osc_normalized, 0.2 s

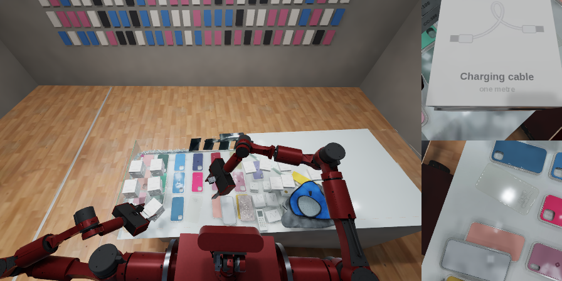R 350 61 151, -18 47 -87, 93 37 1, 92. L 251 380 79, 55 -39 -74, -58 -81 0, 85. Camera -65 34 1017, 65 3 -76, 3 -100 -2

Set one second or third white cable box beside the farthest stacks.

[0.000, 0.000, 0.000, 0.000, 0.000, 0.000, -0.99, -0.003, 0.004, 0.030, 0.002, 0.000, -0.004, -0.99]
